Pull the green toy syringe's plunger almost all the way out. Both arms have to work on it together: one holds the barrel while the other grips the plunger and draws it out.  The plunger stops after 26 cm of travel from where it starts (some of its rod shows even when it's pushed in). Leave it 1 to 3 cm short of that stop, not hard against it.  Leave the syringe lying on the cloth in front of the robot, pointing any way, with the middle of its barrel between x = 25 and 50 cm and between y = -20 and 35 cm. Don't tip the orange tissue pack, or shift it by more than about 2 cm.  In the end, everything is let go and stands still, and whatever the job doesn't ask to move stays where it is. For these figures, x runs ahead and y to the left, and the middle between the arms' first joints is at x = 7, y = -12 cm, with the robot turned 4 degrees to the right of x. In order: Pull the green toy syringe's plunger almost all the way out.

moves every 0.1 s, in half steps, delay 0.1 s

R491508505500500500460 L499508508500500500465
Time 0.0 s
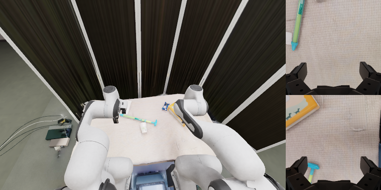C548 R577700364500600500502500400085e580616246 L452698363497600504501504400085e456617242

R481514510500502500460 L499514516500502500465
R456534522500506500461 L499534536500504500468
R441546531500506500469 L498544548498506500477
R422564541500510500478 L496562568498510500486
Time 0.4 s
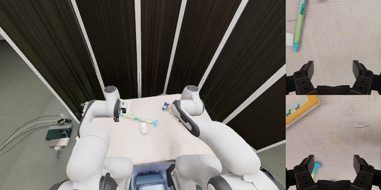C548 R571704367500600500500500400059e579615251 L452703368498600504499504400059e456615248

R413570546500516500487 L495570580498514498495
R405572550500516500500 L494576588498516498500
R405570551500516500500 L494576588496518498500
R407570552500518500500 L496574588496518500500
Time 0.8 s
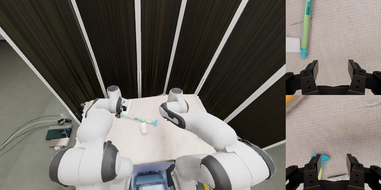C548 R553719376500600500489500401041e576610269 L451718384499600502488502401049e454609272

R407572552500518500500 L496576588496516498500
R407572552500514500500 L496576586498514498500
R409570550500512500500 L496572584498512498500
R424560543500508500500 L498560570500508500500
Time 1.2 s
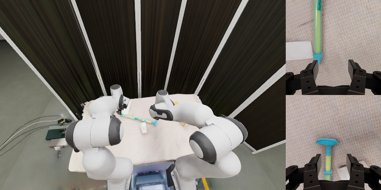C548 R533735387500600500477500403041e572610292 L450735402500600500476500403049e454611299

R436550538 L499548558
R459530526 L499530536
R472520516 L500518524
R489508505 L499506512
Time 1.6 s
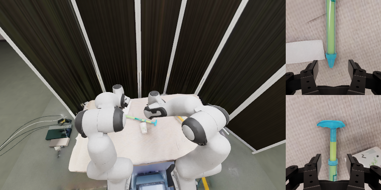C548 R521744393499600500474500403041e569614308 L450744412499600500474500403049e454616313

R496502502 L500502504
hold
hold
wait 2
R500512500 L502512500
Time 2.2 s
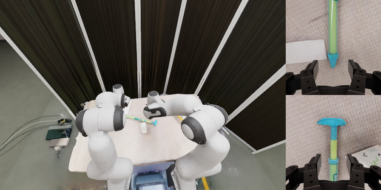C548 R520744394500600500474500403041e569615310 L450745413500600500474500403049e454617314

R498524502 L504522500
R496552504 L506552501
R495570506500502500500 L510572501
R496586504 L508586501
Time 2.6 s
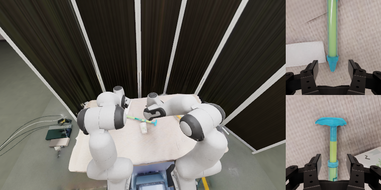C548 R520750393500600500474500403041e568616313 L450749413500600500474500403049e454618317

R497586506 L506586503
R500568504 L502566504
R500548504 L502550504
R500528504502500500460 L504530504500502498460
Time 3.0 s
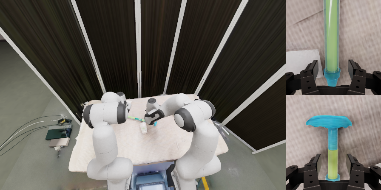C548 R519768394500600499474499404041e566624327 L451768412500600500474500403049e454626328

R500522502500500500460 L502522502500502498460
R502512502500500500462 L500512504500500500460
R500502504502500500471 L500504504500500500463
R500496502502500500480 L502498502500500500472
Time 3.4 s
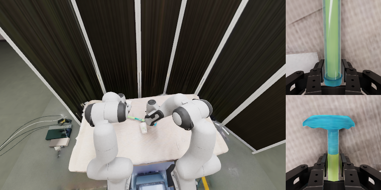C548 R519772394500600499474499404019e565626329 L451772412500600500473500404027e454628331

R500498500500500500483 L502500500500500500475
R500498500500500500483 L502500500500500500475
R500498500500500500483 L502500500500500500475
R500490500 L502492500
R502482500 L502484500
R502464498 L502464498
R504450496 L502452498
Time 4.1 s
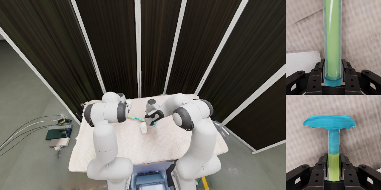C548 R519770394500600500473500404017e565625328 L451770413500600501473501404025e454626329

R498434502500490500490 L490436481498490500490
R489428505500482500490 L477428464498482502490
R463444509498466500490 L446442427500466502490
R443464509498456500490 L429462401500456500490
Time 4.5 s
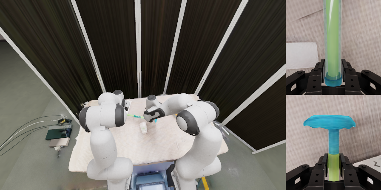C548 R517757396500600501484501401017e566620321 L447757407500600500483500401025e453620318

R424488515498448502490 L422486384502446500490
R420496523498444500490 L430494383502444500490
R411502524498442500490 L444500384502442502490
R402506521498444500490 L446502389502444502490
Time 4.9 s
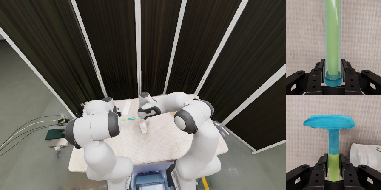C548 R501753400500600500524500403017e563624325 L432754383501600499524499403026e450612301

R400522513498450500490 L453516397502450502490
R405534507498454498490 L456530408502454502490
R439556508500470500490 L475552443502470502490
R471566509500482500490 L492566473502482502490
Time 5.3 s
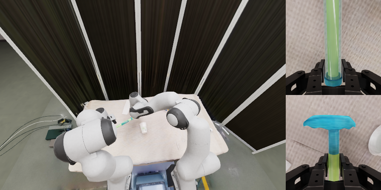C548 R481759402500600500557500418017e556633335 L423759361500600500557499418026e448610292

R497560510500492500490 L504562496500494500490
R499546506 L502550504
R496522502 L497526506
R498514502 L499518506
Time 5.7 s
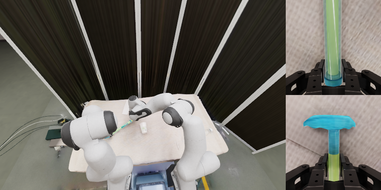C548 R479771403500600499561499421017e553641340 L422770359500600500561500421026e446613304

R500508500 L500510502
L498504504
hold
hold
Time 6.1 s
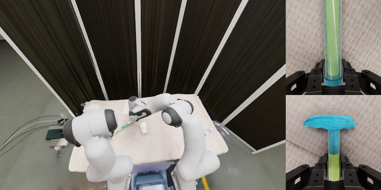C548 R479772403500600499561499421017e552642341 L422772359500600500561500421026e446614306

R505498507
R513498511
R532500525
R547500532
R558500544
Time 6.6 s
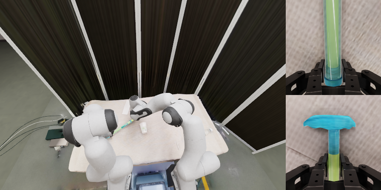C548 R483772407500600500561499421017e554642342 L422772359500600500561500421026e446614307

R562498546
R562498546
R562500546
R560500546
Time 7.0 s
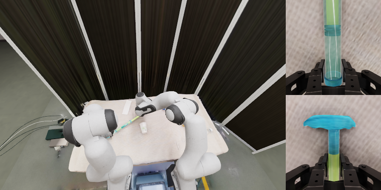C548 R497772417500600500561500421017e560642344 L422772359500600500561500421026e446614307

R558500548
R560500548
R560500548
R560500548
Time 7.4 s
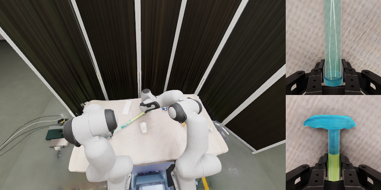C548 R510772427500600500561500421017e565644346 L422772359500600500561500421026e446614307

R560500548
R552500541
R547500536
R528500523
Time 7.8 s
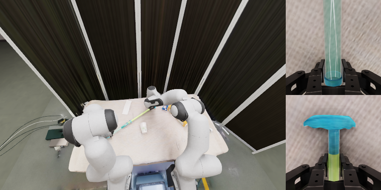C548 R522772437500600500561500421017e570646349 L422772359500600500561500421026e446614307

R519500516
R506500505
hold
hold
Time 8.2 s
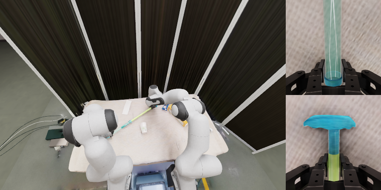C548 R526772440500600500561500421017e571647350 L422772359500600500561500421026e446614307

hold
R498500500500500500525 L500500500500500500525
R500500500500500500525 L500500500500500500525
R500502500500500500524 L500500500500500500525
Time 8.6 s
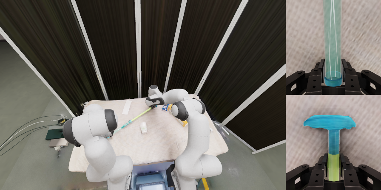C548 R526772439500600500562500421021e571647350 L422772359500600500561500421029e446614307

R500502500500502500516 L500502500500500500517
R500500500500502500508 L500500500500500500508
hold
R500490502 L500490500
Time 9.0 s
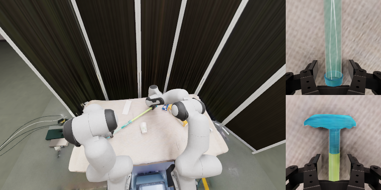C548 R526772439500600499562499421042e571647350 L422772359500600500561500421050e446614306

R500480500 L500480500
R500456500 L502456498
R500438498 L502440496
R502418498 L500418496
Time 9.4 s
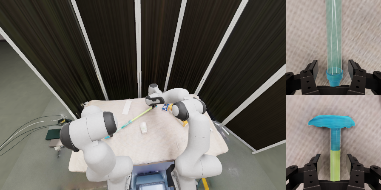C548 R525766440500600500562500421042e571644348 L422766360500600500561500421050e447612299

R502408496 L498408496
R502418496 L498416496
R500432496 L500430496
R500462498 L500458498
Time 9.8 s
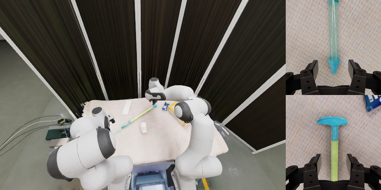C548 R526748440500600500562500421042e572636342 L422748360501600501561500421050e449609277

R500476498 L500474498
R502490498 L498492496
R502496500
hold
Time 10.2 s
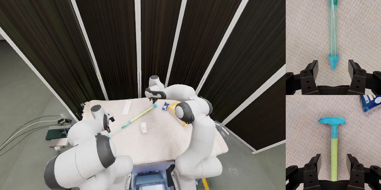C548 R526743440500600499562499421042e572634340 L422743360501600500561500421050e451609271

hold
hold
hold
hold
hold
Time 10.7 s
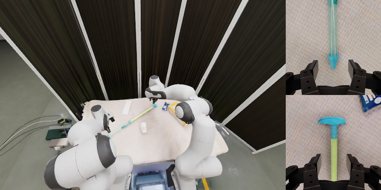C548 R526743440500600499562499421042e572634340 L422743359500600500561500421050e451609271

hold
hold
hold
hold
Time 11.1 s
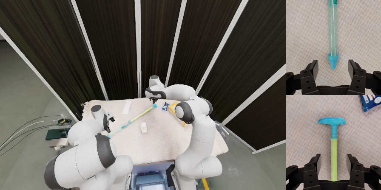C548 R526743440500600499561499421042e572634340 L422743359500600500561500421050e451609271

hold
hold
hold
hold
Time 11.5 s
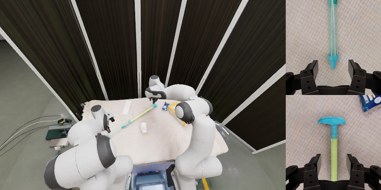C548 R526743440500600499561499421042e572634340 L422743359500600500561500421050e451609271

hold
hold
hold
hold
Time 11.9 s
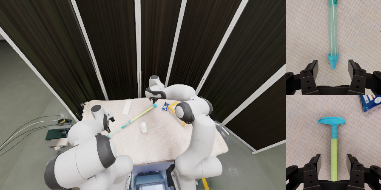C548 R526743440500600499561499421042e572634340 L422743359500600500561500421050e451609271

done
